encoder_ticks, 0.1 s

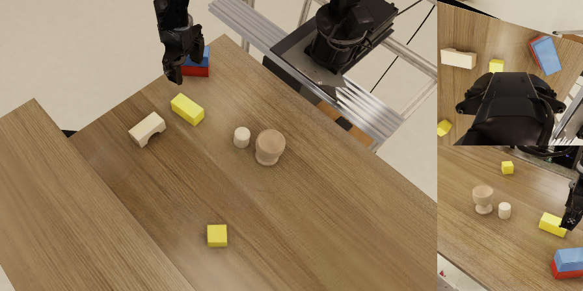R joints -26 8 20 5 61 47, 284 -126 95, 1 2 -100, -97 -25 -1, 49. Camera 510 198 546, -32 -33 -89, -73 68 0
1756,2141,2275,2103,2740,2580,49

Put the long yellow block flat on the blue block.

1800,2170,2262,2099,2723,2643,50
